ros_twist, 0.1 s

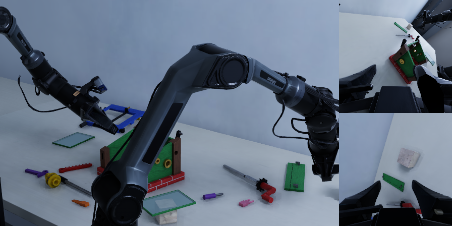R 521 -446 104, 65 17 -74, -63 -43 -65, 81. L 391 116 92, 27 -81 -51, -70 -53 47, 100. Camera -577 -894 577, 73 61 -31, 64 -77 0

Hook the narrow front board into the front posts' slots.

right_twist: {linear: {x: -0.013, y: 0.068, z: -0.033}, angular: {x: 1.10, y: 0.31, z: -1.04}}
right_gripper: {position: 0.082}
left_twist: {linear: {x: 0.000, y: 0.000, z: 0.000}, angular: {x: 0.00, y: 0.00, z: 0.00}}
left_gripper: {position: 0.100}
